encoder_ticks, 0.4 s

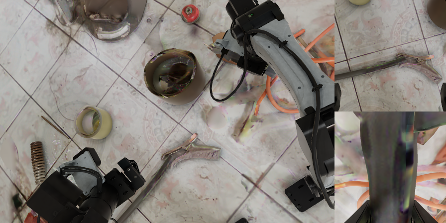R joints -11 103 87 -70 -2 -37, 342 -224 132, 6 2 -100, 45 -89 1, 38. L joints 12 78 97 -84 6 11, 276 208 310, 45 0 -90, 0 -100 1, 98. Camera 118 -82 868, 34 17 -92, -53 -77 -34
1926,3225,3035,1249,2027,1625,38,2187,2931,3156,1094,2114,2170,98

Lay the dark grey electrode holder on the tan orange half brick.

1935,3374,3206,1237,2014,1639,0,2187,2931,3156,1094,2114,2170,98
